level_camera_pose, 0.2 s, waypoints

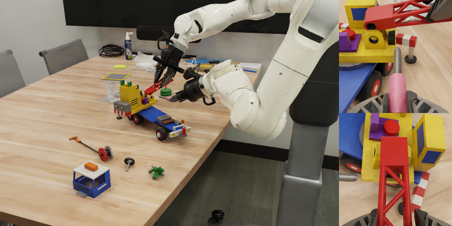R -43 407 1304, -45 85 -28, -79 -24 56, 24. L 12 443 1210, -70 50 51, 59 1 81, 14. Camera 529, 0 38 93, 100 1 0
R489602576455585472421476556024 L503611552430550551559501581014

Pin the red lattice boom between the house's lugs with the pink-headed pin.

R489602577466587465419491557012 L503611552430550551559501581000
